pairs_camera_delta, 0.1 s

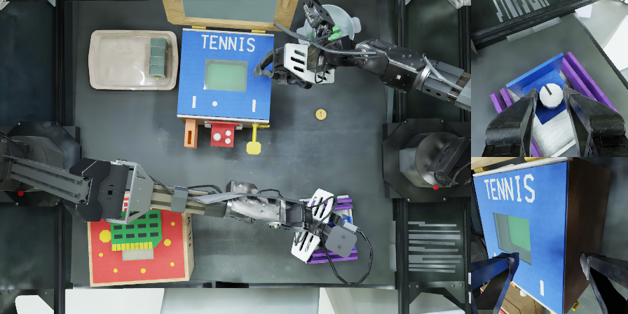R 73 -172 741, -66 -1 76, 75 7 65, 64. L 232 175 799, 71 33 62, -39 92 -3, 25. Camera 886, 2 -3 -100

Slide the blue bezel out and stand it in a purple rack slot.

R: position x=+0 y=+0 z=+0 grip=+1 | L: position x=-7 y=+3 z=+34 rotation rx=+0.6 ry=-2.3 rz=+0.6 grip=-13
